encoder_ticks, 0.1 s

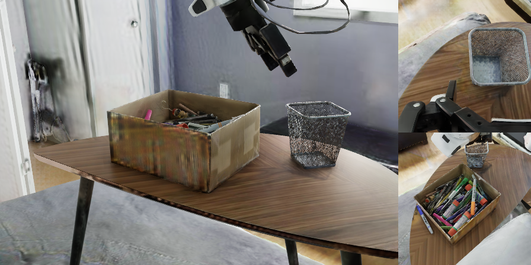R joints -1 21 7 -80 -20 73 -41, 546 -40 179, -44 -34 -83, -71 70 9, 88. Camera 179 780 381, 53 -78 -35, -83 -56 0
2040,2283,2127,1142,1821,2882,1585,88

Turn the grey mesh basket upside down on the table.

2039,2322,2122,1208,1799,2844,1546,88
